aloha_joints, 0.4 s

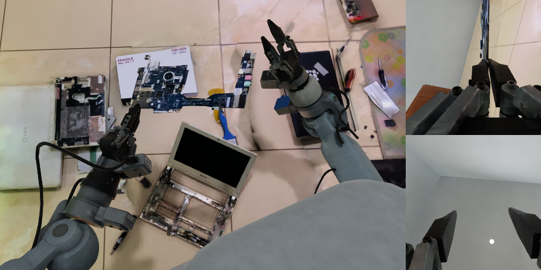R joints -76 71 32 86 -107 -27 64, 449 -250 507, 64 35 68, -70 64 33, 59. L joints 12 -9 67 -134 11 12 -24, 401 69 495, 73 -67 -15, -33 -16 -93, 5. Camera 115 44 1202, 24 -11 -96, -39 -92 0
[0.204, -0.154, 1.165, -2.343, 0.194, 0.205, -0.417, 0.04, -1.334, 1.236, 0.565, 1.496, -1.864, -0.473, 1.118, 0.58]

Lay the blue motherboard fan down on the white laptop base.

[0.290, -0.061, 1.253, -2.283, 0.358, 0.082, -0.520, 0.00, -1.396, 1.218, 0.652, 1.530, -1.917, -0.413, 1.049, 0.59]
